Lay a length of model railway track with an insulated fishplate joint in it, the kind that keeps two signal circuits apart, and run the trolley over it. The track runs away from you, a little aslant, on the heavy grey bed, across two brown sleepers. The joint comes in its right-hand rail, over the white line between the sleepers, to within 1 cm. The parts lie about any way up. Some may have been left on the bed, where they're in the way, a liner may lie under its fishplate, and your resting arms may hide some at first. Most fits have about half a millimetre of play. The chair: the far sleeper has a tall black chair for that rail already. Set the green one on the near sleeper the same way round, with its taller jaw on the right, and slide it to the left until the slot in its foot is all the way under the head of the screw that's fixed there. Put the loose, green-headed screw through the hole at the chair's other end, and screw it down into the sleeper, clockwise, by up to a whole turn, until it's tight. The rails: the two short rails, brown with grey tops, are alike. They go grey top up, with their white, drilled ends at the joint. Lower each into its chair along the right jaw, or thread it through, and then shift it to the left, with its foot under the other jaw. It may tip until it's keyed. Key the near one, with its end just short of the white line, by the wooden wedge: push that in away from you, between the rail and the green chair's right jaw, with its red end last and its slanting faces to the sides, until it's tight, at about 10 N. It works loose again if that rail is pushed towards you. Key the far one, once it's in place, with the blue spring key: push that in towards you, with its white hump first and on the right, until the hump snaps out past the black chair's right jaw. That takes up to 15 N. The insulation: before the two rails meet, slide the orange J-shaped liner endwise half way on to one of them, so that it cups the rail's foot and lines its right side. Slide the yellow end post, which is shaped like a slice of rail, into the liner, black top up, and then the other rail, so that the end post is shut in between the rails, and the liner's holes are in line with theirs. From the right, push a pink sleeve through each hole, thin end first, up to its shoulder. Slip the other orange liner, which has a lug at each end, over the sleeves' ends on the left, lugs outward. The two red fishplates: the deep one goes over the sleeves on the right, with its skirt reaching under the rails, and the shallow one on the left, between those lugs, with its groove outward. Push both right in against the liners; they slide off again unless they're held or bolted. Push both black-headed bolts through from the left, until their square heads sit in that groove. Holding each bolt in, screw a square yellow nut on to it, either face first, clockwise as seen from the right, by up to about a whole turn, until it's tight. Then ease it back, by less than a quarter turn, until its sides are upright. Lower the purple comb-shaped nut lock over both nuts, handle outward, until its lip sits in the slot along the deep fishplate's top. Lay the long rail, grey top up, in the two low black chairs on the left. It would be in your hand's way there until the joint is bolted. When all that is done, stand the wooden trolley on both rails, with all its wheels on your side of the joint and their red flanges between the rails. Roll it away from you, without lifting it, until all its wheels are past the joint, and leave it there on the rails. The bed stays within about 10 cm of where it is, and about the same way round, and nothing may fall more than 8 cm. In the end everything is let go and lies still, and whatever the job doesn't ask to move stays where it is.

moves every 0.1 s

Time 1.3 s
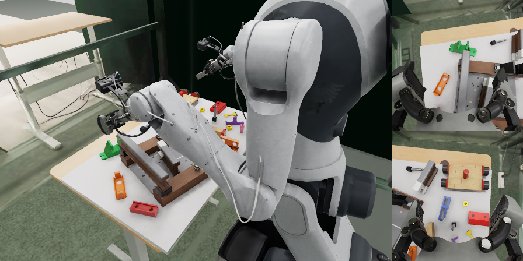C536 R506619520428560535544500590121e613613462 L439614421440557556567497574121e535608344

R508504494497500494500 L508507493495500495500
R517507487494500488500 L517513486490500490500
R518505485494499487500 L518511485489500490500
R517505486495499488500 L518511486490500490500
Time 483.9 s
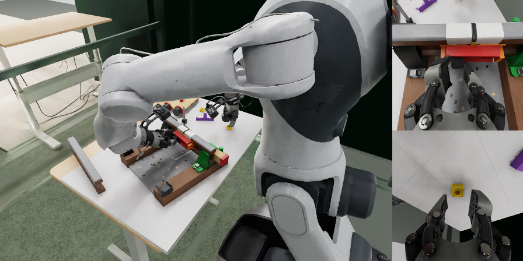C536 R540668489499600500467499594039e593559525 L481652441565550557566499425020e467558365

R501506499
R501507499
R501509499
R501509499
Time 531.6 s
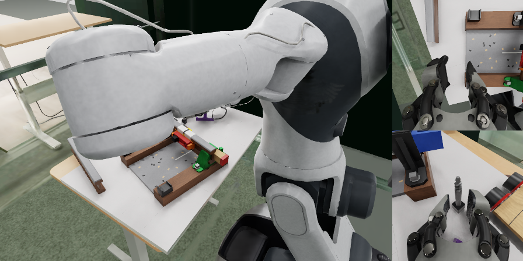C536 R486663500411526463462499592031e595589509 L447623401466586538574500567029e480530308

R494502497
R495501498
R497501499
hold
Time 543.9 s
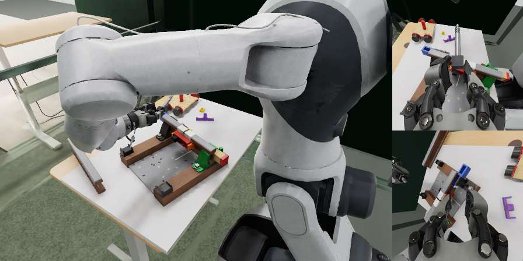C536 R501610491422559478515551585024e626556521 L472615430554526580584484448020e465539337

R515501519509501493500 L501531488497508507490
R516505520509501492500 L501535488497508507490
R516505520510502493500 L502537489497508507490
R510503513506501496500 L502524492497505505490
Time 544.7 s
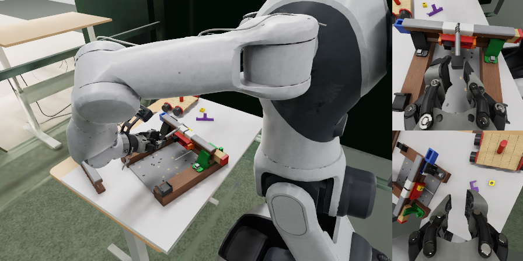C536 R513615505436576496525527593024e630552521 L473639422563542566574496432020e464548348

R511506511506501495500 L502524492498504504490
R515509516508501493500 L501529491498506506490
R514508516507501493500 L503531490497507506490e502513517
R512507512506501494500 L502524492498505504490
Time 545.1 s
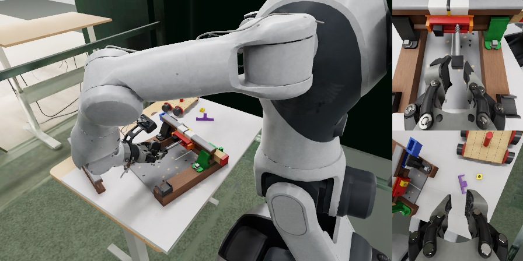C536 R518618511443582504529515595024e631551520 L473649418564548559568499427020e464552352

R510506512506501495500 L502513495498503502490
R510506510505501496500 L501505498
R508506509504501496500
R507505507503500496500
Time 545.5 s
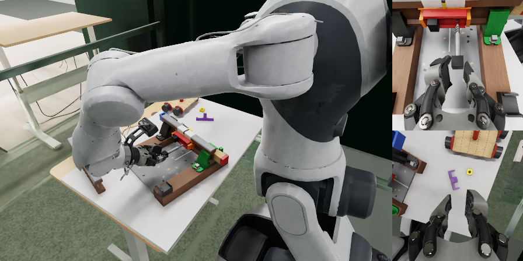C536 R522620515449585511530507595024e631551520 L473651417565550558567499426020e465553354

R505503505503500498500
R504503504503500498500
R505504504502501498500
R504504504502501498500
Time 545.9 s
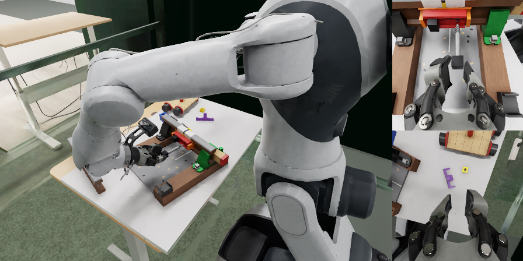C536 R524621517451586514531502595024e631551520 L473651418565550558567499426020e465553354

R505504505502500498500
R503503503
R501501501
hold
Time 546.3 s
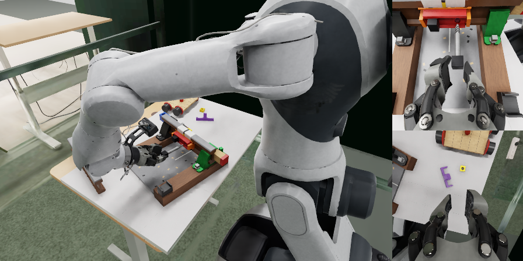C536 R525622518452587515531501595024e631551520 L473651418565550558567499426020e465553354

hold
hold
R495506487500495503476
R491512473499489507476
R495514473498490505487
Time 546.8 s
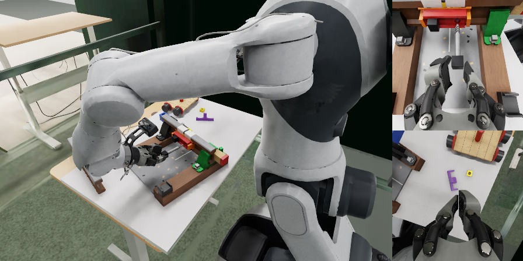C536 R522624512445583510522503597000e631551520 L473651418565550558567499426020e465553354

R496515474498491505500
R491514470498488508500
R495514474498490505500
R495514475498491505500
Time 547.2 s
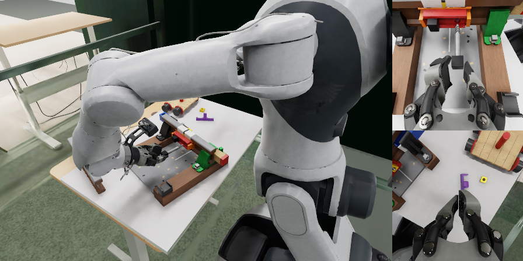C536 R519628503437577501507505600000e631553520 L473651418565550558567499426020e465553354

R492515469498488507500
R496514474497491504500
R495514474497491505500
R490514470498488508500
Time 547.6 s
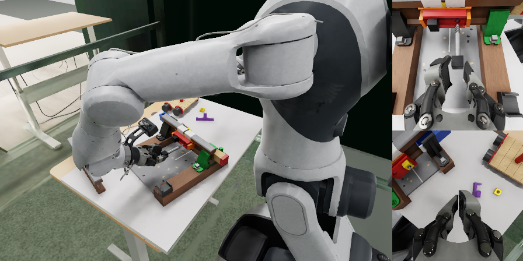C536 R515633492430570489491508599000e629556520 L473651418565550558567499426020e465553354

R495514474498491505500
R495513475498491505500
R492514469498488507500
R494514474498491505500
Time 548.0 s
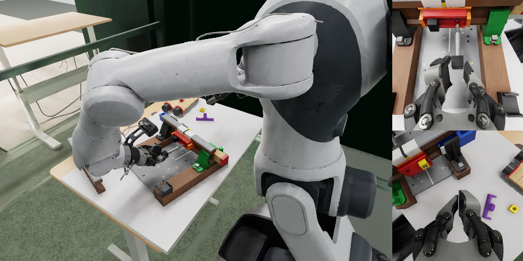C536 R512637482426563477476508597000e625562520 L473651418565550558567499426020e465553354

R494514474497491505500
R491514469497488508500
R494513474498491505500
R494513474498491505500
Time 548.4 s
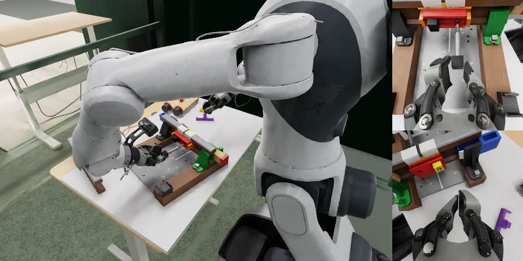C536 R509642472425556465462507592000e620567520 L473651418565550558567499426020e465553354

R491513469498488508500
R495513474498491505500
R495512474498491505500
R493512473498489507500
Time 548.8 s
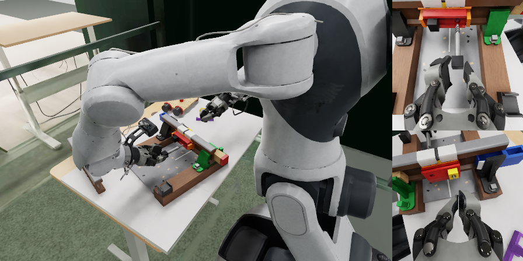C536 R506646462426547453448504585000e614573519 L473651418565550558567499426020e465553354

R494513474498491505500
R496508485499495502500
R497505486498495502500
R497505487499495504500
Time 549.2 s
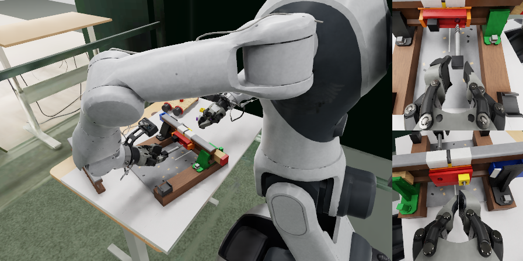C536 R504649456428543445440502580000e609578517 L473651418565550558567499426020e465553354

R497506487499496503500
R499506487499496502500
R499504489499496502500
R499504491499497501500
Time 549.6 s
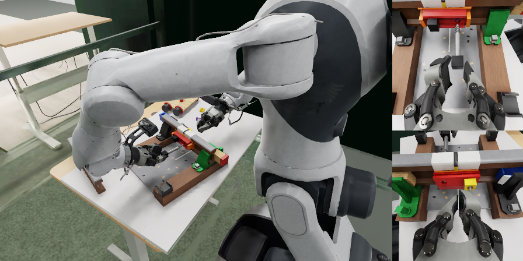C536 R503651452429540442436500577000e606580516 L473651417565550558567499426020e465553354

R499504492499498501500
R499503491499497502500
R499504491499497502500
R500503494
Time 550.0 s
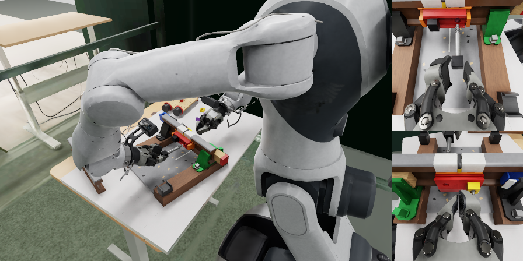C536 R502652450430538439434499575000e604582515 L473651417565550558567499426020e465553354

R501502495
R502501497
R502501497
R501501498
R501501498
R501501497
R501500497
R502500497
R502500498
R501501498
R501501499
R502501499
R498502496
R495502493
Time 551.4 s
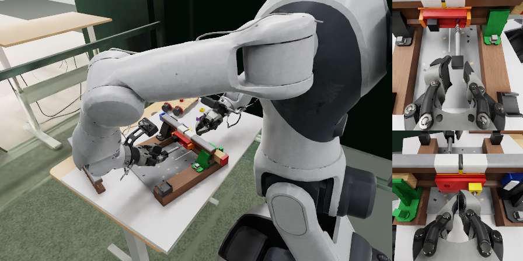C536 R501652449430538439434499575000e604582515 L473651417565550558567499426020e465553354

R495502492
R495500493
R495500494
R496499495
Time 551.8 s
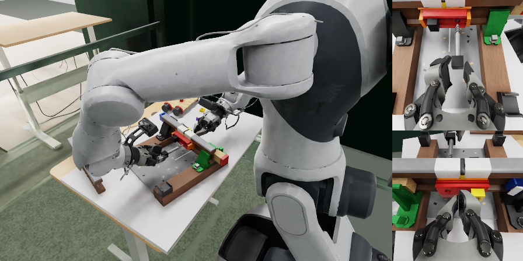C536 R500652447431538439433499575000e602584514 L473651417565550558567499426020e465553354

R496499496
R495498496
R496498497
R497498499
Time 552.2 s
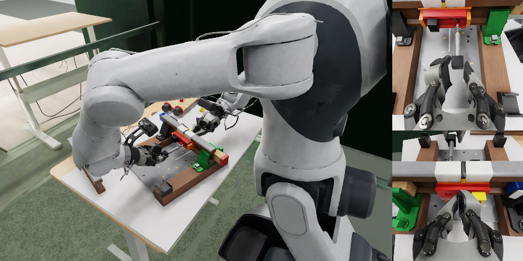C536 R499652446431538439433499575000e601584513 L473651417565550558567499426020e465553354

R498498500
R498498500
R498499499
R498499499
R499499499
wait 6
L502501502
L504502504501500501490
L505501505
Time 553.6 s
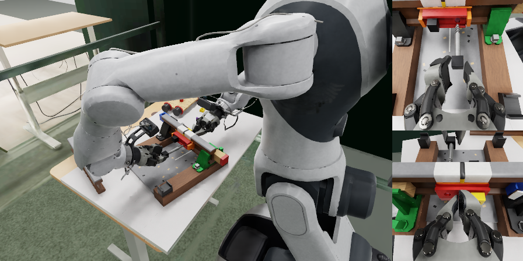C536 R498652446430538439434499575000e601584513 L474652418564551558567500426020e465553354

L505499504
L504499503
L502499503
L500499502
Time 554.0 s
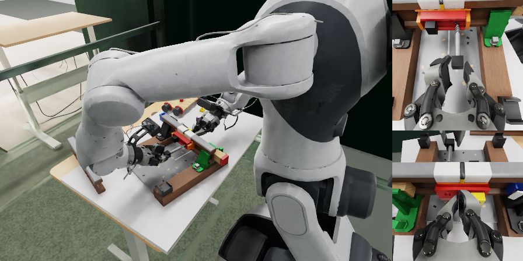C536 R498652446430538439434499575000e601584513 L475652419564550558567500426020e465553354

L500499502
L500499502
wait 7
L500499500
hold
L501499501
L501500502
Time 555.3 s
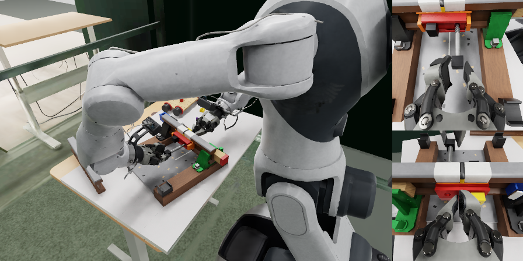C536 R498652446430538439434499575000e601584513 L476652420564550558567500426020e464553354

L502500502
L502500502
L503499502
L503499503
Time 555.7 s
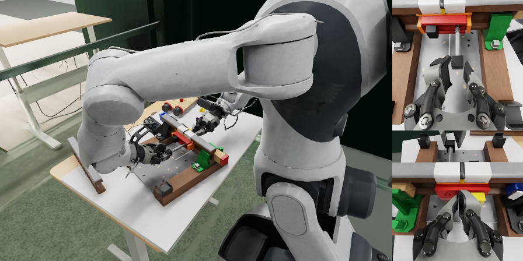C536 R498652446430538439434499575000e601584513 L477652420564550558567500426020e464553354

L502500502
hold
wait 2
L502500502
L504500504500500501490
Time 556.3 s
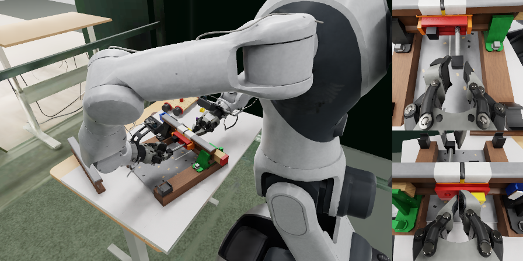C536 R498652446430538439434499575000e601584513 L477652421564551558567501426020e464553354

L505500504
L505499504
L507499506
L507498505
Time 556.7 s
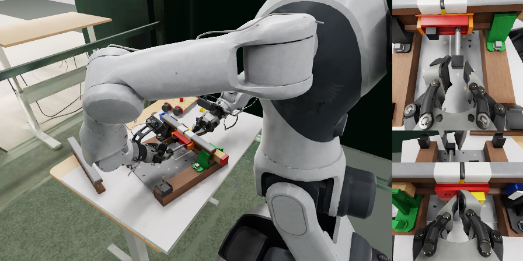C536 R498652446430538439434499575000e601584513 L478653422563552558567501426020e464552354

L507497505
L507497505
L507497505
L507497505
L507497505
L507497505
L507497505
L507497504
L507497504
L507497505
L507497505
L507497504
L504497502
L501497500
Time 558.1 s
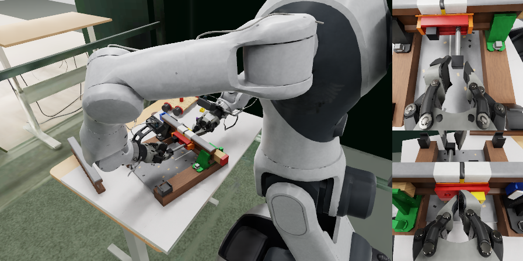C536 R498652446430538439434499575000e601584513 L478652422563552558567501426020e464552354

L500497498
L499500499
L501500501
L503500501
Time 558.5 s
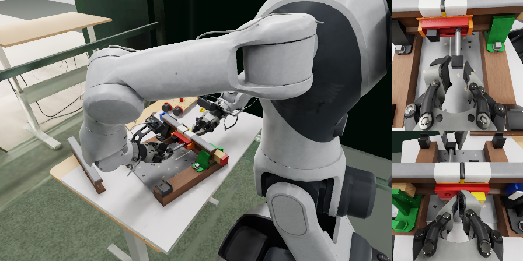C536 R498652446430537439434499575000e601584513 L478652422564551558567501426020e464552355

L504499500
L504499502
L504499504
L504499503
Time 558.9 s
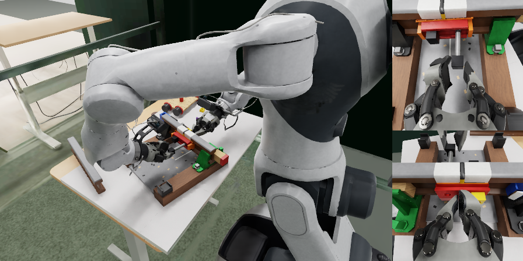C536 R498652446430537439434499575000e601584513 L479652423564551558567501426020e464552355

L502499501
hold
hold
L503499502
L505500504
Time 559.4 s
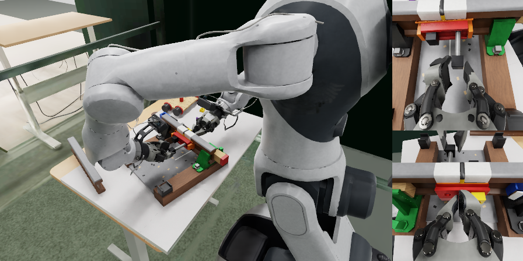C536 R498652446430537439434499575000e601584513 L480652423564551558567501426020e464552355

L505500505
L505500504
L506500504
L504499503
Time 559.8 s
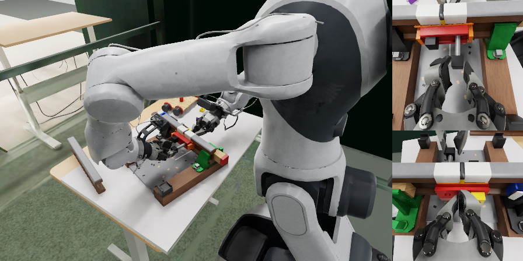C536 R498652446430537439434499575000e601584513 L481652425564551558567501426020e464552355

L502499501
hold
hold
L504500503
L507500507
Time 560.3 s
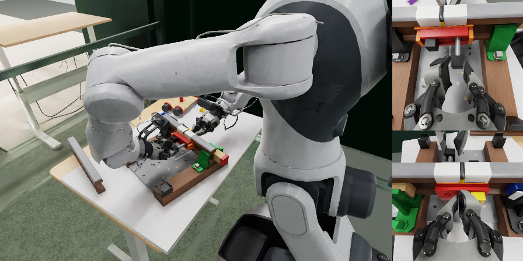C536 R498652446430537439434499575000e601584513 L482652426564551558567501426020e464552355

L509500508
L508500507
L505499505
L505499504
